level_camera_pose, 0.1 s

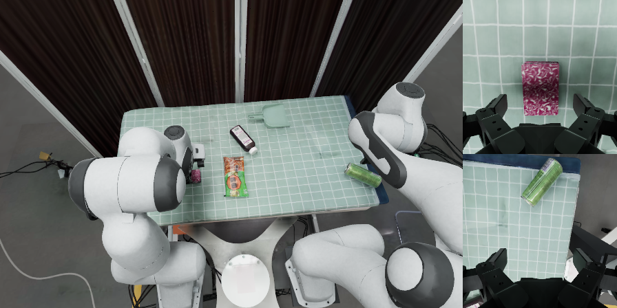R 448 875 471, -1 100 0, 17 0 -99, 85. L -198 1097 490, 0 100 0, 11 0 -99, 85. Camera 1158, -1 88 47, 100 1 0
R612719368499600500517500401085 L451774372500600500511500401085

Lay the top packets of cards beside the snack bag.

L450779372500600500513500401085
